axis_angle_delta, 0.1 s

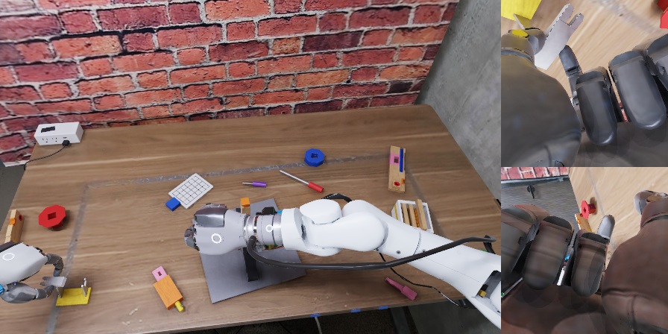R 448 109 196, 76 23 -61, -1 -93 -36, 27, tips -57 -147 230, -54 -182 230, -26 -147 132, -5 -150 127, 11 -158 120. L 420 463 99, 13 4 -99, 97 -23 12, 18, tips -70 155 214, -69 181 215, -34 149 119, -14 153 120, 4 157 115. Camera 41 66 873, 64 -10 -76, -15 -99 0

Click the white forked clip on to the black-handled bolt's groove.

right position: 0.3 1.3 1.0; rotation: 0.86 0.51 0.00 4.4; gripper: 2.6; thumb: -0.1 0.1 0.0; index: 0.0 0.1 0.0; middle: 0.0 0.0 0.0; ring: 0.0 0.0 0.0; little: 0.0 0.0 0.0
left position: 0.5 -2.4 1.3; rotation: -0.90 -0.22 -0.38 3.1; gripper: 0.0; middle: 0.0 0.0 0.0; little: 0.0 0.0 0.0
